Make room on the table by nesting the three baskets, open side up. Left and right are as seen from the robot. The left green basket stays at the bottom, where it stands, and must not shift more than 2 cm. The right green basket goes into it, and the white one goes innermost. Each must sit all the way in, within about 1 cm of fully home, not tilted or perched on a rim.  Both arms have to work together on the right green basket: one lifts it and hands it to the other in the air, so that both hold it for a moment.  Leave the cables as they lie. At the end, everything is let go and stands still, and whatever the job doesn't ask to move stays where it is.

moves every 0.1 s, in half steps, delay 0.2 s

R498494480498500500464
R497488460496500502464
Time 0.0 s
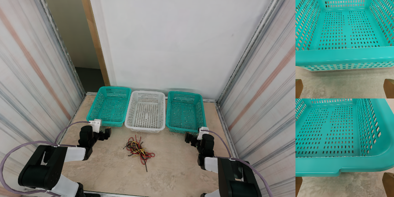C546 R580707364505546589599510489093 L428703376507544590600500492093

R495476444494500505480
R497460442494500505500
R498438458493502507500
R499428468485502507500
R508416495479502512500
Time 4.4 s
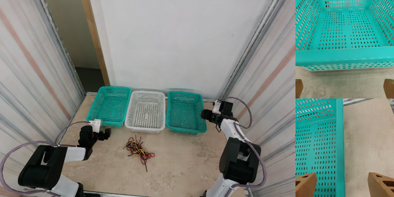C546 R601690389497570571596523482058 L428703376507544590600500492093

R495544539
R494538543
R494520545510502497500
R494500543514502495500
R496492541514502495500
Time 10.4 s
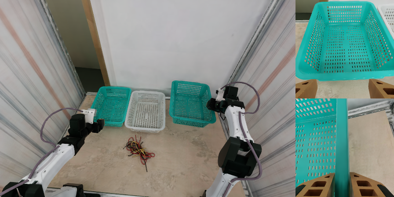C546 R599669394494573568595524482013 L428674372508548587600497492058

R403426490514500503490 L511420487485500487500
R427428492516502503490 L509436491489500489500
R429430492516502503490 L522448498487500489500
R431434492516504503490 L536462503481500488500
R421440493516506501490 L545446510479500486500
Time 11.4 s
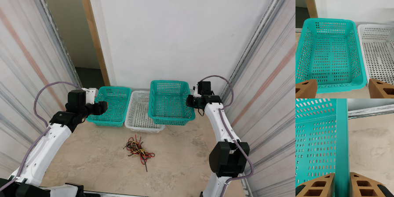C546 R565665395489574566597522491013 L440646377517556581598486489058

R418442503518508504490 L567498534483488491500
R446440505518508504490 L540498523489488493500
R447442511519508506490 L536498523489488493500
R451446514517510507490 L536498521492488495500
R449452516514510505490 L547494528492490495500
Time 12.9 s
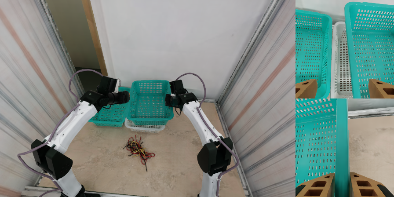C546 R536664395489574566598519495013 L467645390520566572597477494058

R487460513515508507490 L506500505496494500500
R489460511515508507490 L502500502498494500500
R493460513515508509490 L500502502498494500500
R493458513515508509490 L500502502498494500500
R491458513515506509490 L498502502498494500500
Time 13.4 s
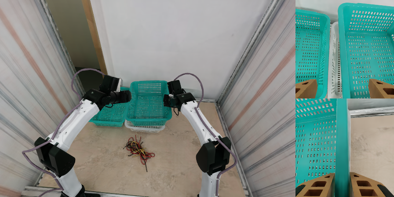C546 R534664395490575566598518495013 L469645391521566572597476494058

R493458513515506509490 L498502502498494500500
R493458513515506509490 L498502502498494500500
R493458513515506509490 L500502502498494500500
R491458513515506509490
R491458513515506509490
R493460511515506507490
R493464511513506507490
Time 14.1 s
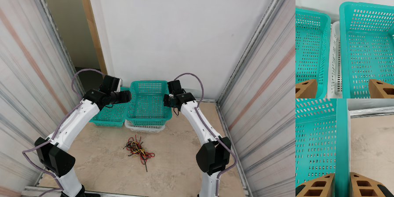C546 R534664395490574566598519494013 L469646390520567572597476495058

R493466511512504505490
R493466511512504505490
R493468509512504505490
R493470509512504505490
R493468509512504505490
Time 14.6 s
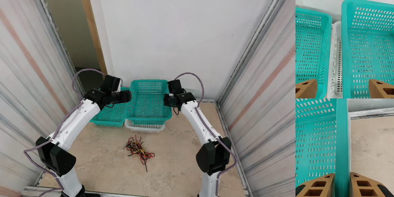C546 R534663395490574567598519494013 L469646391519567572597476497058

R493468509512504505490
R493470509512504505490
R493470509512504505490
R493468509512504505490
R493470509512504505490
R493470509512504505490
R493470509512504505490
R493470509512504505490
R493470509513504507490 L505514514
R493470509511504507490 L512528525
R495470508510502505490 L517540535
R497472508510502505490 L519536538
R497472508510502505490 L519528534508500497500
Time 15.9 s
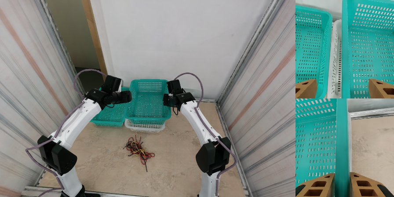C546 R533663395490573567598520493013 L470648392518569571597477498058

R497472508510502503490 L514520527508500497500
R497472508510502503490 L512518523508500497500
R497472508510502503490 L510520523
R497472508510500505490 L510526521
R497472508510500505490 L508528519
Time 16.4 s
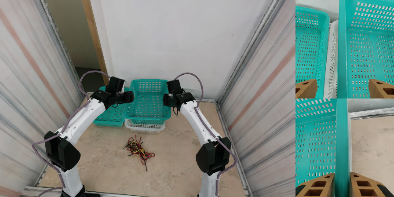C546 R533663395490573567598520492013 L472652396519567572597476497058

R497472508510500505490 L508528519
R497472508510500503490 L508526519
R497474508508500503490 L505524516
R499476506508500503490 L505518512
R498478504508500503490 L503514508
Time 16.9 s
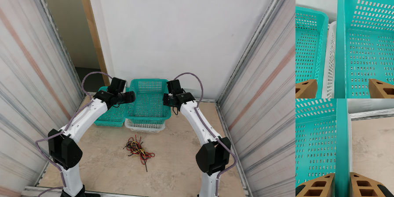C546 R533662396490573568598520493013 L473655399519567572597476497058

R498482504506500503490 L503512508
R500482502506500503490 L501514506
R500484502506500503490 L501514506
R500484502 L501514506
R500484502 L501514506
R500484500 L501514506
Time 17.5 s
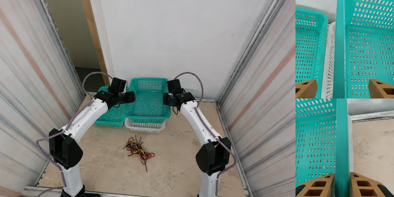C546 R533661396490572569598521493013 L474656400519567572597476497058

R500486500 L501514506
R500486500 L500512504
R500486500 L500506504
R500486500
R500486500
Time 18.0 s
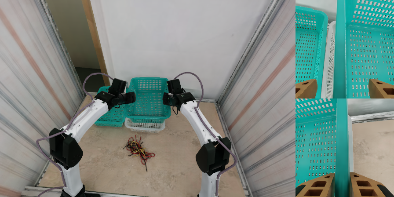C546 R533661396490571569598521493013 L474657400519567572597476497058

R500486500
R502488498
R502490496
R502492496
R502492496
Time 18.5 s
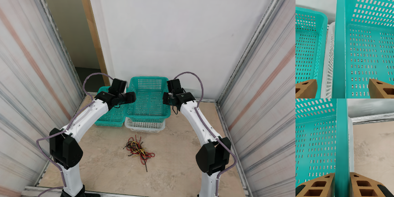C546 R533660397489570570597522493013 L474657400519566573597476497058

R501492494
R501492494
R501492494
R501492494
R501492494
R501492494
R501492494
R502494496
R502496498
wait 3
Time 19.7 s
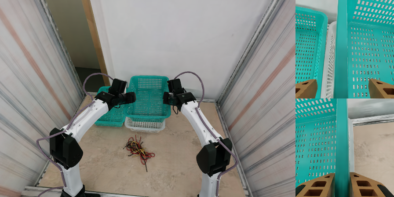C546 R533659397489569571597522493013 L474657400519566572597476497058

L500500500500500500460
L500500500500500500460
L500500500500500500462
L500500500500500500481
L502500500500500500487
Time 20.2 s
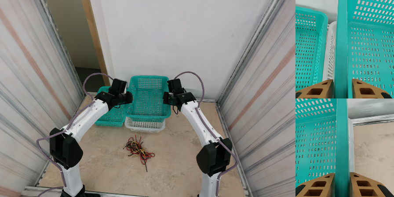C546 R533659397489569571597522493013 L474657400519566573597476497016

L502500500500500500487
L502500500500500500487
R500504498
hold
hold
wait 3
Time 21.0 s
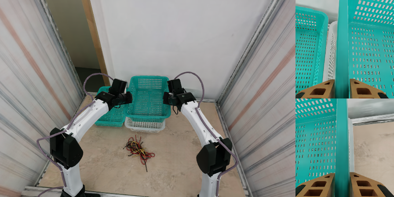C546 R533659397489570571597522493013 L474658401518566572597476497014

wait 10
R500500500498500498529
R500500500498500498529
R500500500498500498523
R502508500 L500488502
R502512500 L500482504506502495490
R502514500494502497500 L500482504506502495490
R505490484494502497500 L500476504507502493490
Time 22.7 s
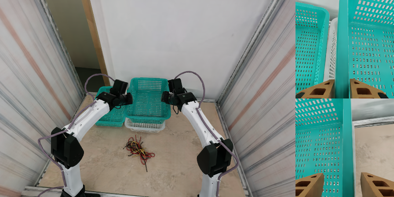C546 R532657397488568572597524494040 L474660400516568571598478498014

R505464469494502497500 L500470504507502493490
R507466465492500497500 L500470504507502491490
R523468446489500493500 L500464504509502491490
R536480433485500489500 L500460504511502491490
R546488426483500487500 L502456504511502489490
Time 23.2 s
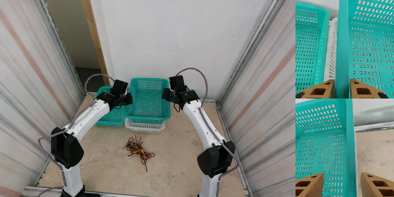C546 R533649396487564575597526495040 L474660400516569571598478498014

R562510426481500484500 L489458507511502489490
R578538431478500480500 L475458512511502491490
R591564434474500476500 L467458513511502491490
R568570454474498480500 L469456513513502491490
R560568457476496480500 L461454513513504489490
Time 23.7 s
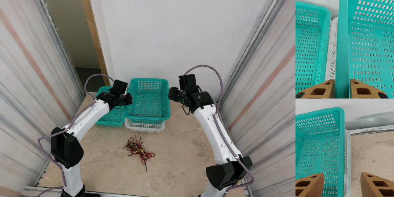C546 R541638384489562578597525494040 L472661400515569571598479499014

R562564452478496480500 L453450516515506489490
R576564445478496480500 L443440519517508486490
R559548459482496483500 L457432516519506486490
R553542465485496485500 L453426516521508486490
R549548466483494485500 L449424516521510486490
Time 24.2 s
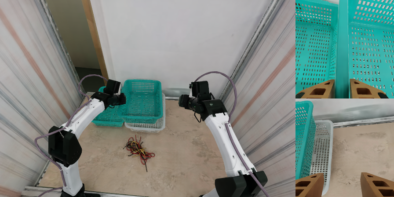C546 R555641375495566575598517492040 L461665404512572569598481503014

R555558463481494486500 L439426519521512486490
R542552474483496487500 L426426521521510488490
R521546484483494489500 L424428523521510490490
R503544494483494491500 L431430520521512490490
R502548498483494493500 L438430522521514490490
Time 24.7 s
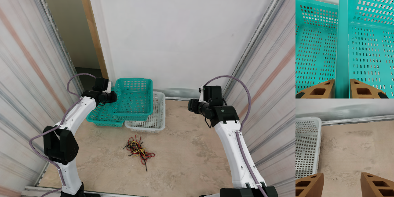C546 R565642369499566575599512491040 L446665408511572569598480505014

R504548498483496493500 L438432525521514490490
R504548498483496493500 L438432527521514490490
R504546498483496493500 L437436532521514490490
R504546498484498495500 L435450534517514490490
R504544498484498495500 L439466533511516491490
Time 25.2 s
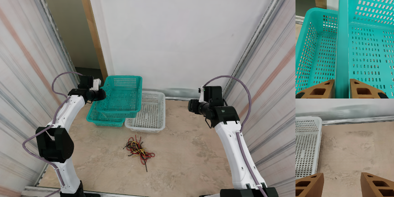C546 R565642369498566575599511493040 L429662411511570571598480505014

R504544498484498495500 L444472529509516493490
R504546498484498495500 L454474520507516493490
R504546498484498495500 L467470513507516491490
R504544498484498495500 L477468510507514491490
R504544498484498495500 L489468507509514491490
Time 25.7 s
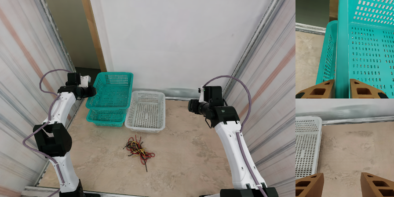C546 R565642369498566575599511493040 L413662417511568573598480504014

R504544498484498495500 L492472505507514491490
R504546498484498495500 L494472505507514491490
R504546498484498495500 L495472506507512491490
R504544498484498495500 L493472507507510489490
R504542498484498495500 L492472505507510489490
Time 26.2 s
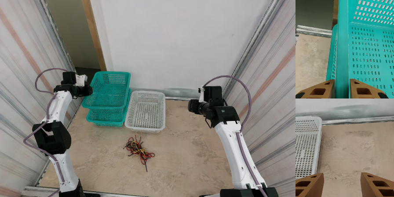C546 R565642369498566575599511493040 L408662419512567573598480502014

R504542498484498495500 L492470505507510489490
R504542498484498495500 L496472502507510491490
R504542498484498495500 L502472502507510491490
R504542498484498495500 L508472501507512491490
R504540498486498497500 L510472501507512489490
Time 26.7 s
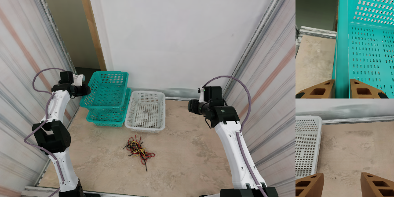C546 R565642369498566575599511493040 L404662420512567573598480503014

R504538498486500497500 L510472501507510489490
R504532500488500499500 L510472499507510489490
R502522500492500499500 L508470499507510491490
R502518500492500499500 L510470499507510491490
R502518500494502499500 L510470499507510489490
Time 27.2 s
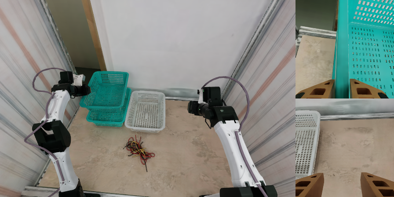C546 R565645368498569573599509494040 L404662420512568573598480502014

R502518500494502501500 L508470499507510489490
R502516500494502501500 L508470501507510489490
R502516502494500501500 L508470501507510491490
R502516502 L508470501507508491490
R502516502 L510472499507508491490
R502516502 L508472499507508489490
R502516502 L508472499507508489490
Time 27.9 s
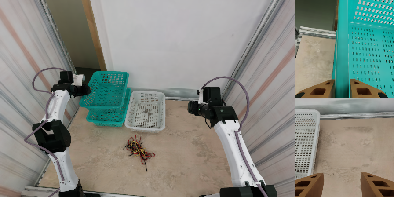C546 R565645368498569572599509494040 L404662420513568573598480501014

R502516502 L508472499507508491490
R502514500 L508472499507508491490
R500510500 L508472499507508489490
R500506498 L508472499507508489490
R500504498 L510472499507508489490
L508472499507508489490
L508472499507508491490
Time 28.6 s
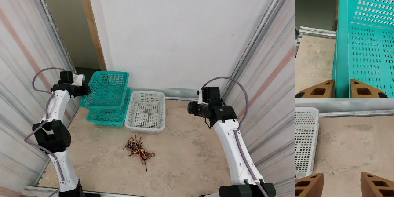C546 R565647368498571571599509494040 L404662420513568573598480501014

L508472499507508491490
L510472499507508489490
L508472499507508489490
L508492499505508492490
L510514499505508494490
L510544499503508494490
L510560501504508496490
L508530505510508497490
L505516514516508501490
L504514518518506502490
L503516516516506503490
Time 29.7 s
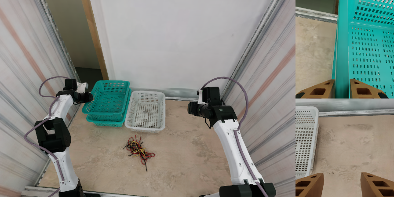C546 R565647368498571570599509494040 L404678418514573566598479503014

L505516514514506501490
L505508516516506499490
L503508516514506499490
L503506514512506499490
L503504512512506497490
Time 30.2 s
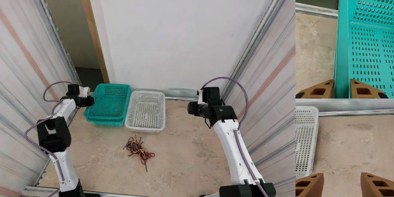C546 R565647368498571570599509494040 L404687418512573568598481502014

L503506512510504497490
L503510510510504497490
L503508510508504497490
L503510510508504495490
L503510510508504495490
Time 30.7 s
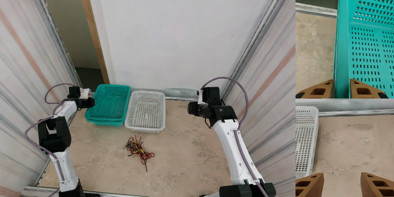C546 R565647368498571570599509494040 L404691419512571569598482501014

L503508508506504495490
L503504506506504495490
L503504506506504495490
L503504506504504496490
L502504504504504496490
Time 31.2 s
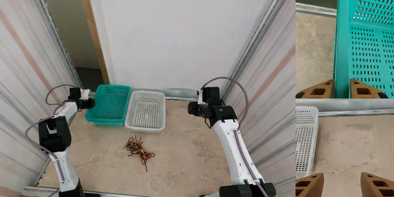C546 R565647368498571570599509494041 L404692419512570570598482501014

L502502504504504496490
L502502504504504496490
L502502504504504496490
L502502504504504496490
L504502504504504496490
L506502503502504496490
L508502501502504496490
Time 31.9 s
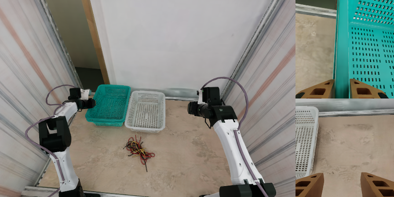C546 R565647368498571570599509494041 L404692420512570571598483500014

L508502499500504496490
L508502499499504494490
L508502499499504494490
L508502499499504494490
L508502499499504494490
L508502499499504494490
L508502499499504494490
L508502499500504496490
L508502499
L508502497
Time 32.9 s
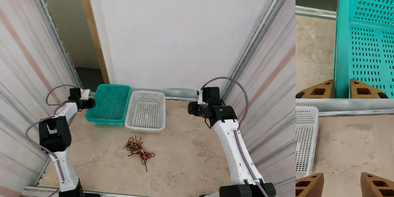C546 R565647368498571570599509494041 L404692420513569572598482499014

L508502497
L508502497
L508502497
L506502497
L506502497498502496529
L506502497498502496529
L504502498498502498523
L498506496
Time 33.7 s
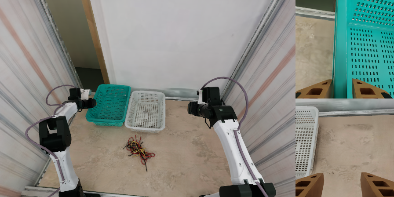C546 R565647368498571570599509494041 L405692420515568572598481498030

L494506497496496502500
L492508495496496502500
L492508495494494505500
L492510495494494505500
L491510493494494505500
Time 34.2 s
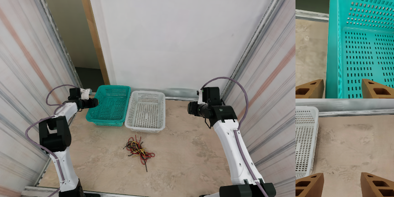C546 R565647368498571570599509494041 L406691421518567572598479495042

L487510493494494505500
L487510493494494505500
L489512493492494505500
L489512493492494505500
L491510493494494505500
L489510493494494505500
L489512493492494505500
L489512493492494505500
L489512493492494505500
L489512493492494505500
L489512493492494505500
L489512493492494505500
L489512493492494505500
L489510493494494505500
L491508493494494503500
L494504495
L495504494
L496502496
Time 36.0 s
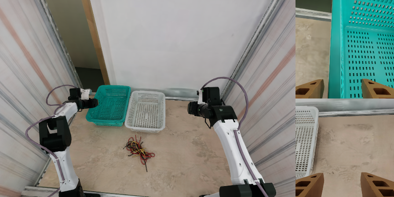C546 R565647368498571570599509494041 L406692421516567572598480497042

L498502496
L496502496
L496502496
L496502496
L495476486498500502516
L492452477498502504516
L504420457499512508508
L513382443503522512500
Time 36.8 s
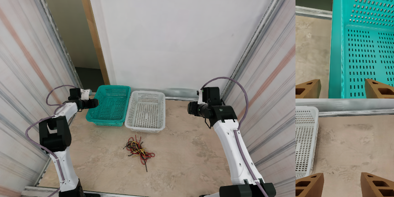C546 R565647368498571570599509494041 L406693420516569571598480498053

L539378436510532517500
L563388438514542519500
L566418450512538517500
L580458445505542516500
L589480440501544516500
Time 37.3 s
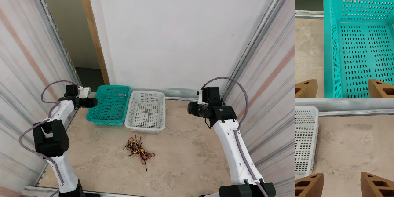C546 R565647368498571570599509494041 L409681413518570569598487488057

L575482441501540514500
L577468443505542516500
L579460441507544515500
L569462444507538513500
L577466441507540515500
